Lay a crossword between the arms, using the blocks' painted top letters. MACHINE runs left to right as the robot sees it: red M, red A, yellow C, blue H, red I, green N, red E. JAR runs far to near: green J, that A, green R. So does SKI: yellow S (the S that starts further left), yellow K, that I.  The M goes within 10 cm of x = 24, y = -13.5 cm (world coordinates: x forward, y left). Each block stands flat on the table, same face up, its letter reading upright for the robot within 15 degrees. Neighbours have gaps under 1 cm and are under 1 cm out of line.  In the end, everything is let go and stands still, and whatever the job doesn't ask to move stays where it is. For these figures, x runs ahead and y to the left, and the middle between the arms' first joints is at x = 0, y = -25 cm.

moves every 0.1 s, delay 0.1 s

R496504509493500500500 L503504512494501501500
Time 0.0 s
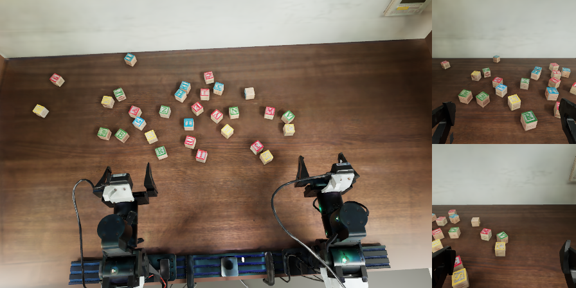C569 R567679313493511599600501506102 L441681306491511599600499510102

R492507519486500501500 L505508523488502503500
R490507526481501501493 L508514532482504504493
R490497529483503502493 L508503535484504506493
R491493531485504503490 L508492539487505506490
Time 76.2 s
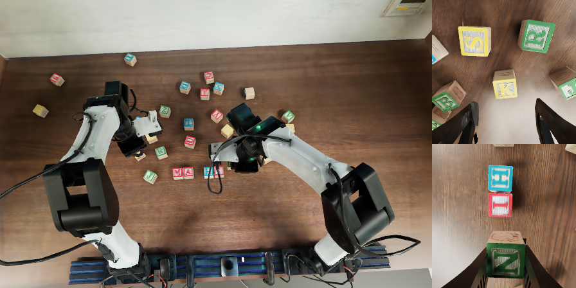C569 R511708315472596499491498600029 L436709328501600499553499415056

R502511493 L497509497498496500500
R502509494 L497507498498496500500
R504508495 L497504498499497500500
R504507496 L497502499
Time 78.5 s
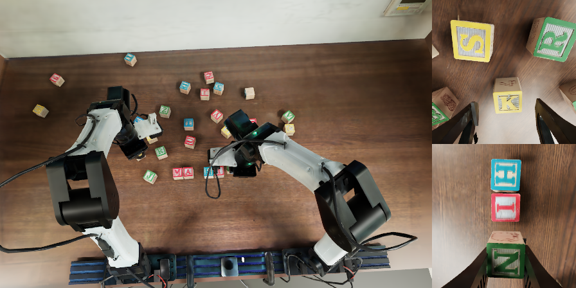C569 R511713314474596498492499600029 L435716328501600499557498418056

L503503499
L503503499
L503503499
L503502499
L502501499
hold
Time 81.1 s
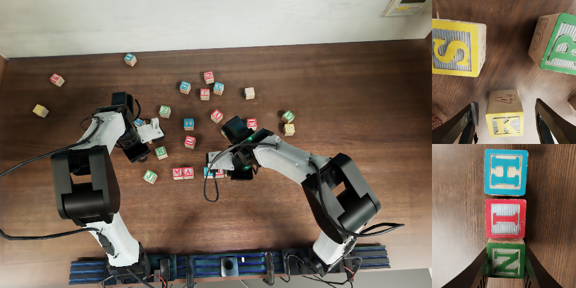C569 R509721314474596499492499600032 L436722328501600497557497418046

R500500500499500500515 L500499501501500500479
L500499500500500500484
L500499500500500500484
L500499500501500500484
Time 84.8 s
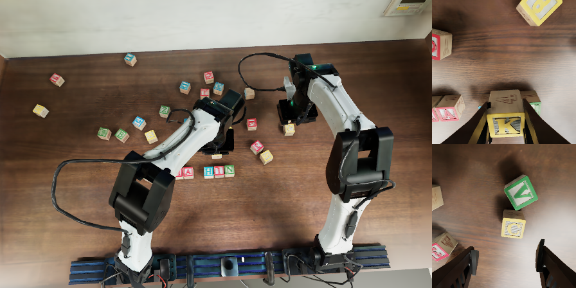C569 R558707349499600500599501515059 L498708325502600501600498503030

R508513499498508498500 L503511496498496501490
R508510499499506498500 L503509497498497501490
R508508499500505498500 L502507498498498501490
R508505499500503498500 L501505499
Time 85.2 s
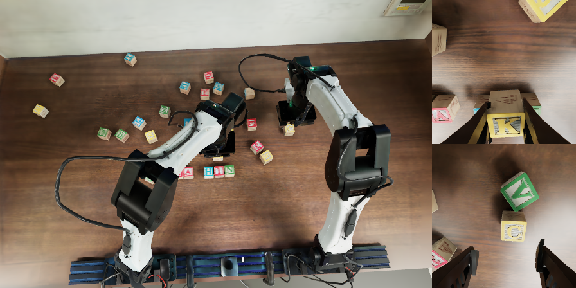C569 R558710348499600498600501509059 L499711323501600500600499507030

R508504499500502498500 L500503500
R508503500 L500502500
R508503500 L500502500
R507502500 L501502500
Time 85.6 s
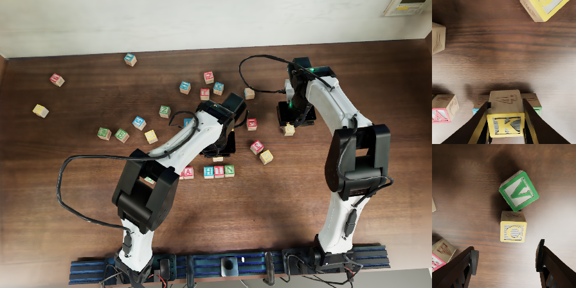C569 R558711348499600498600501508059 L499711323501600500600499507030

R506501500
R503500500
hold
L501498501
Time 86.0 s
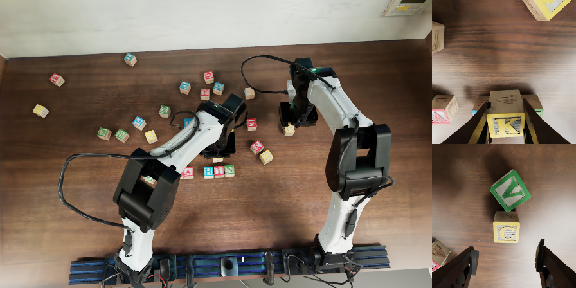C569 R560711348501600498600500507059 L499712323500600499600500507030

L501498501
L501498502
L501498502
R500506501 L502504500
R500512501500501500500 L502511499
R500517500 L501517497
R500518498 L497521493
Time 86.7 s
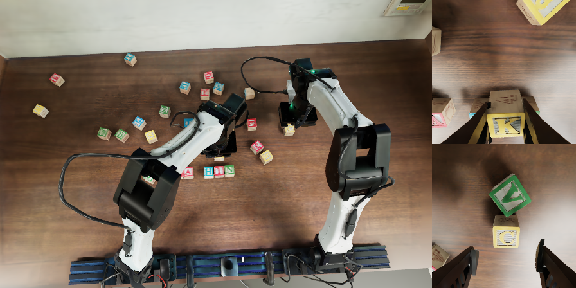C569 R560713349500600499600500507059 L500712324502600501600498507030

R501518497 L495522490497499502490
R501515498 L495518491
R500510499 L496513493
R500509499 L496512493
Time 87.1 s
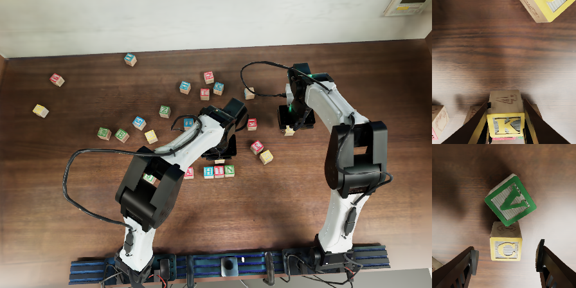C569 R560717349501600499600500507059 L500717323501600501600498508030

R500510499 L497514494
R500512499 L496516493
R500513498 L496516493
R500510498 L496513492
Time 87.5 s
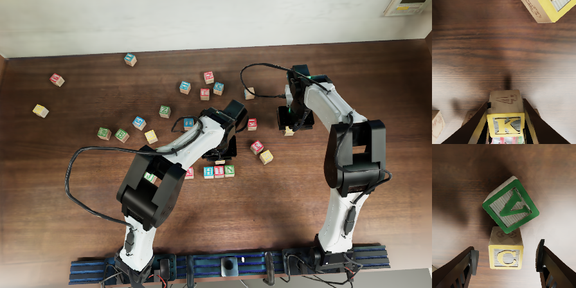C569 R560720349500600499600500506059 L500719324502600501600498508030

R500506498 L496509493
R500504499 L496507494
R500503499 L496507494
R500504499 L496507494
R500504499 L496507494
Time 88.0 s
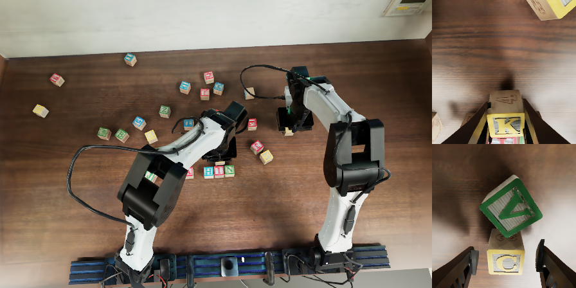C569 R560721349501600499600500506059 L500720323501600501600499508030

R500503499 L496505495
R500502499 L498503498
L499501499
hold
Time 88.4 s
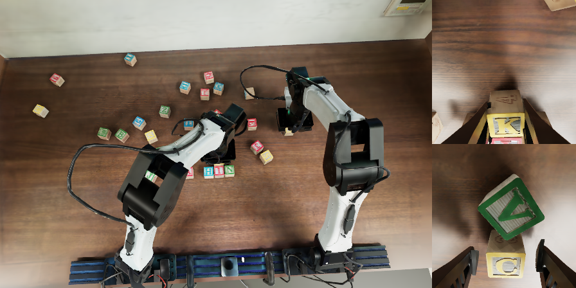C569 R560722349501600498600499506059 L499722322501600499600500508030

hold
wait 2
R500500500500500500460 L500500500500500500520
R500500500500500500460 L500500500500500500520
R500500500500500500475 L500500500500500500514
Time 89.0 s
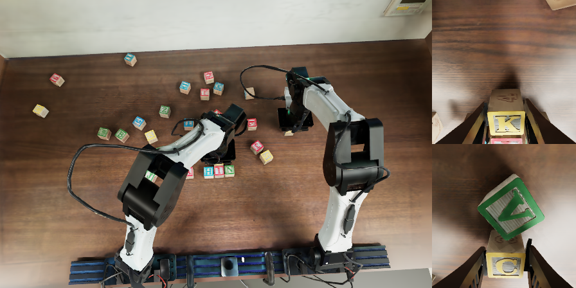C569 R560722349501600498600499506034 L499722322500600499600500508042

R500500500500500500485
R500500500500500500485
R500500500500500500485
R500487506502500500490 L503487505502500498500
R499473511504500500490 L507474510505500497500
R499459513505500501490 L507460511505500497500
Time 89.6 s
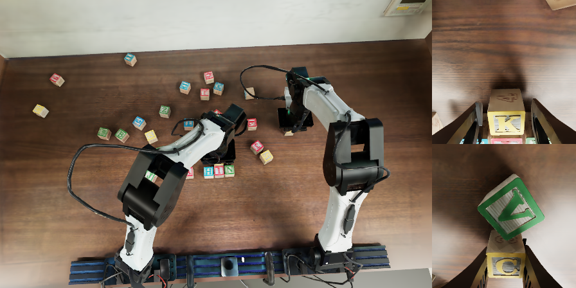C569 R560721348501600497600499506029 L499722321500600499600500508049

R498447515507500501490 L508446512506500496500
R497451513507500501490 L501443514507499495500
R495456512508500501490 L493445515508497495500
R492459510509499501490 L482454514507496496500
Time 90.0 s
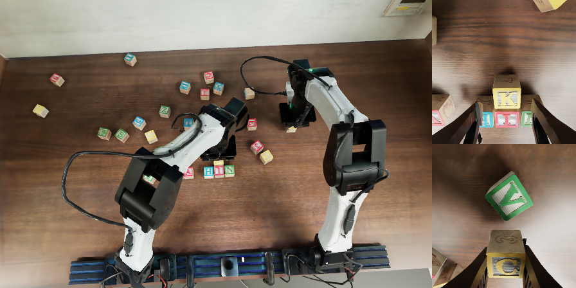C569 R560714349501600495600499506029 L499711321500600498600500508049

R490460509509499501490 L471462515506495497500
R489459508509499501490 L465468516506495497500
R485460507509499502490 L462473513505496497500
R481462506509498502490 L459479508504497498506
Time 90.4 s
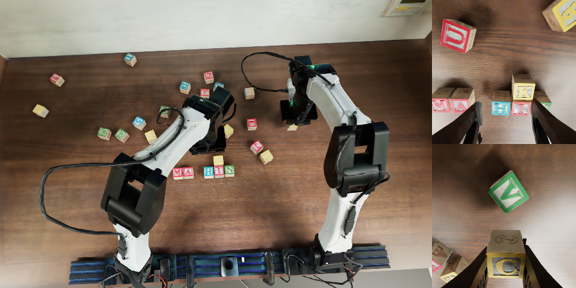C569 R559710349501600495600499505029 L489705326502600502599498516049

R479464505508498502490 L458484505503497499506
R478467504508498502490 L458486504503498499500
R478469504508499502490 L459487504503498499500
R478470503508499502490 L459488505504498499500
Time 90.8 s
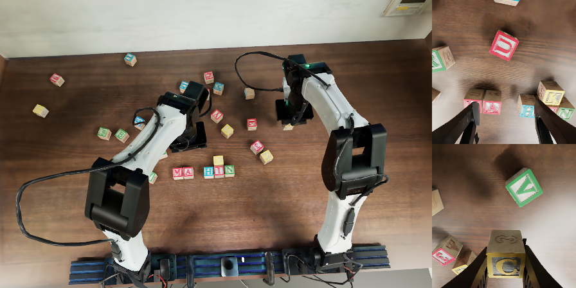C569 R554708348501600496600499506029 L475704326501600500598499522055

R478471502508499502490 L460489507504498499500
R478473501508499502490 L460490507504498500505
R478475500508499502490 L460491507505498500505
R480477498507499502490 L463492506505498500500
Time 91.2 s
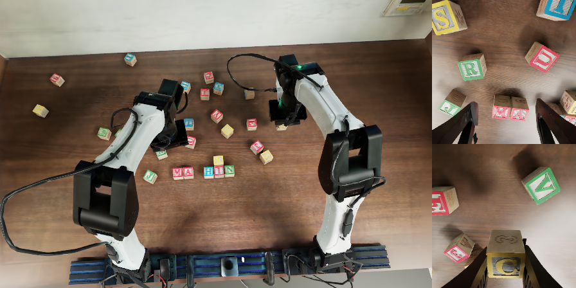C569 R549706347501600498600499507029 L462705328501600501596499528059

R481480497506499502490 L466491505504498499500
R487489498504499502490 L478497502503499500500
R491495499503499501490 L488502500502499500500
R493498499503499501490 L495504498501499500500
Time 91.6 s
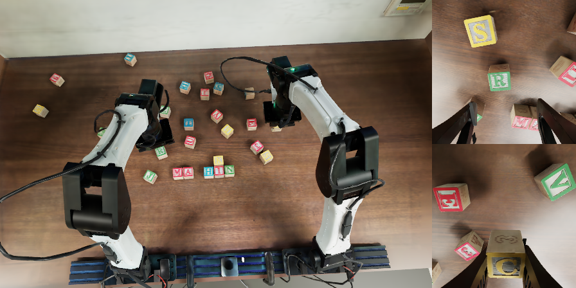C569 R546707346501600498600499507029 L455707328501600501595499531059

R494499499502498501490 L496502499
R494499498 L496502500501499500500
R493499499 L496503500500498500500
R493501499501498501490 L496504500
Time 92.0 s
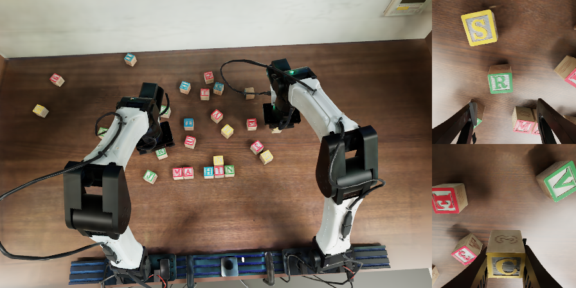C569 R546709345501600498600499507029 L455709328501600501595499531059

R494501499 L496506499499498500500
R493503499 L496507498498498500500
R494504498500498500490 L496507498498497500500
R494502498 L496505499
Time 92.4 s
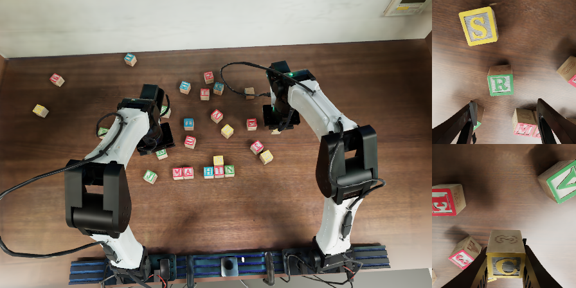C569 R547711345501600498600499507029 L455711327501600500595499532059

R494500499 L496502500
R494499499 L496501501
R494499499 L496500501
R493499499 L496500501
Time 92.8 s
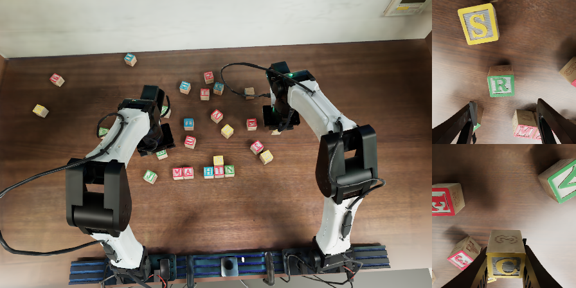C569 R546711345501600498600499507029 L455712327501600499595500533059

R495499500 L496500501
R497499500 L497500501
L498500501
hold
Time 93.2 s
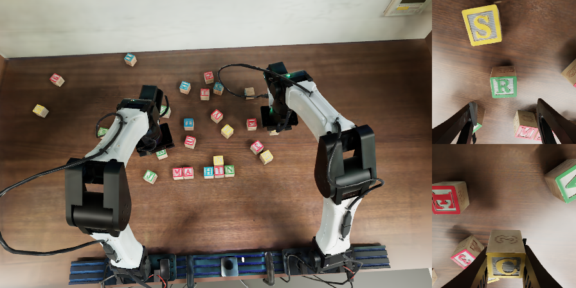C569 R545711345501600498600499508029 L454712327501600499594500534059

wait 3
R499506501 L500505500
R498512500 L499512500501498500500
R499518498 L499517498
R500519496 L499518495
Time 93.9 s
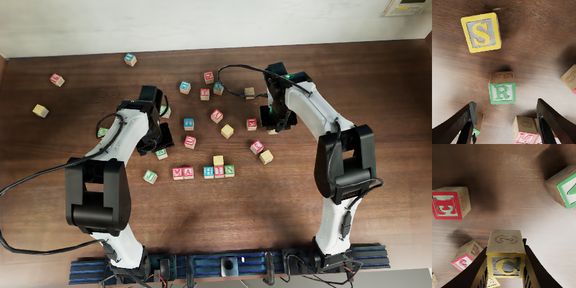C569 R545713346501600500600499508029 L454714328501600502594498535059

R500517496 L499515495
R500513497 L499512496
R500509498 L499508497
R501509498 L499508497
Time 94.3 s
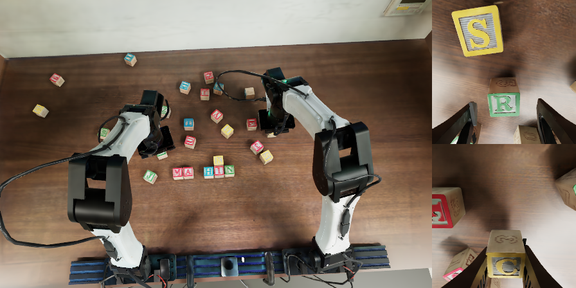C569 R544718345501600499600499509029 L453718328501600501593499536059

R501510499 L500509497
R501511498 L500510497
R501511498 L500510497
R501508498 L500507497
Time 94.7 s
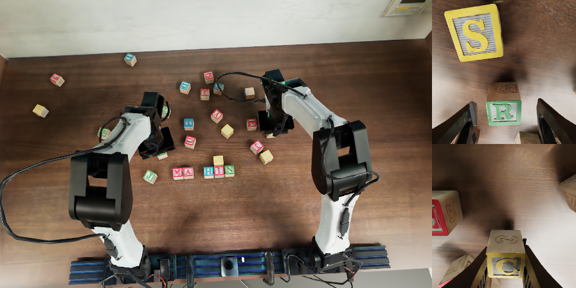C569 R544720346501600499600499509029 L453721328501600501593499536059

R501505498 L500505496
R501504498 L500503497
R501503498 L500502497
R501502498 L500502497
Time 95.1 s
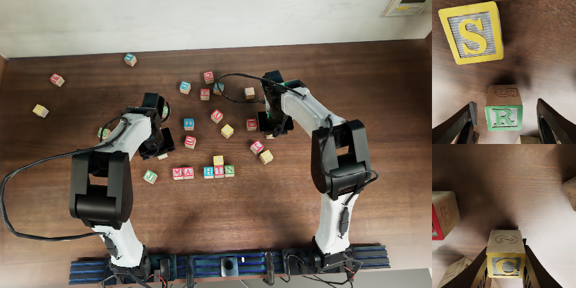C569 R544721345501600499600499509029 L453722328501600501593499536059

L500502497
L500501498
hold
hold
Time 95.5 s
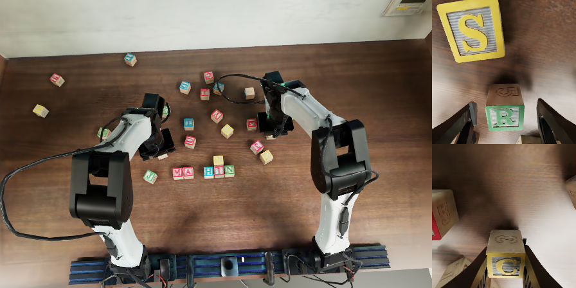C569 R544721345501600498600499509029 L453722327501600500593499536059

hold
R500500500500499500521 L500500499499500500460
R500500500500499500521 L500500499499500500460
R500500500500500500515 L500500500499500500476
L500500500500500500484
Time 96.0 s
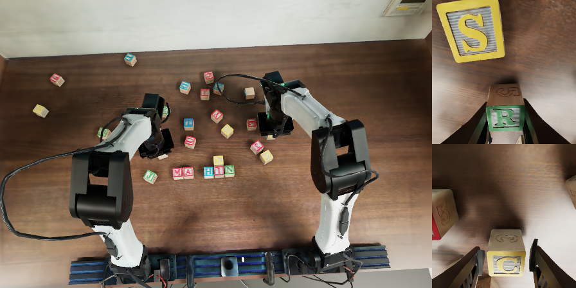C569 R544721345501600498600499509049 L453722327501600500593499536030

L500500501500500500484
L500500500500500500484
R499487506502500501500 L500488506502500500490
R497474512505500502500 L501476513505500500490
R497459513505499502500 L501461515506500500490
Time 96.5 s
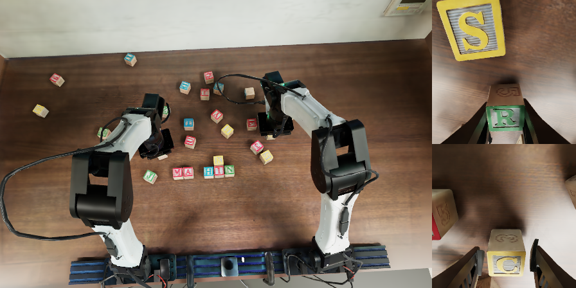C569 R544721345501600498600499509049 L453722327501600499593500536030

R496446514506499502500 L502449518508500499490
R495449515507500502500 L507449510508502499490
R493455515508500503500 L512450504510503499490
R491458513508500503500 L519459495509505499490
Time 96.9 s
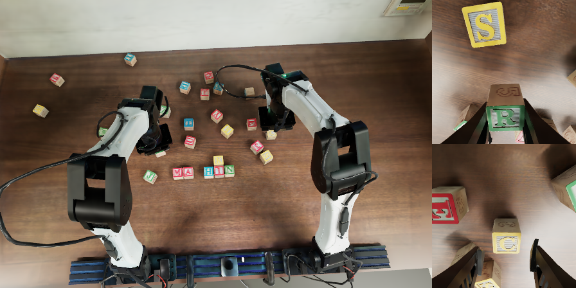C569 R544714346502600496600499509049 L453713327501600497593501536030

R489459512507500503500 L525466489509506499490
R485460513507500503500 L528474482507507499490
R483463514507500503500 L527482474504506499490
R481470513506500502506 L527487472503506499490
